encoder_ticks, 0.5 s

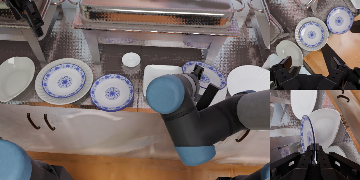R joints -151 -91 153 -178 -130 144, 314 -152 115, 60 -41 -69, -57 39 -72, 5. L joints -204 -117 116 -90 -89 17, 332 304 303, 1 1 -100, -65 -76 -2, 85. Camera -118 7 714, 55 3 -83, 7 -100 1
335,1018,3792,25,566,3688,5,-271,719,3373,1023,1033,2238,85

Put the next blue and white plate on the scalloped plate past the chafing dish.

170,984,3831,119,490,3844,0,-271,719,3373,1023,1033,2238,85
